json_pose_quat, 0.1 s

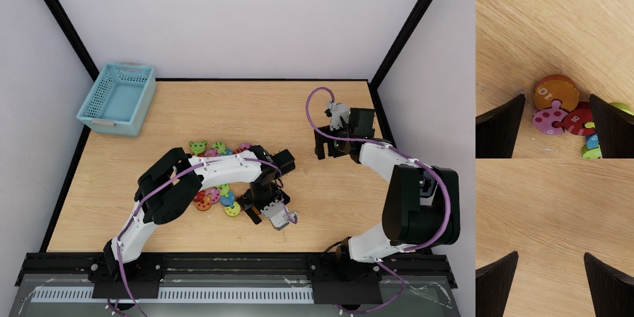R 374 -305 76, 66 17 -73, 27 -96 2, 76. L 188 -73 18, -27 -18 -95, -56 83 1, 75. Camera -119 -3 849, 50 0 -86, 0 -100 0
{"right": {"position": [0.374, -0.305, 0.076], "rotation": [0.042, -0.922, -0.129, -0.363], "gripper": 0.076}, "left": {"position": [0.188, -0.073, 0.018], "rotation": [0.158, 0.292, -0.942, 0.045], "gripper": 0.075}}

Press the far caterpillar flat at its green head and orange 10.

{"left": {"position": [0.183, -0.082, 0.060], "rotation": [0.151, 0.281, -0.944, 0.083], "gripper": 0.076}}
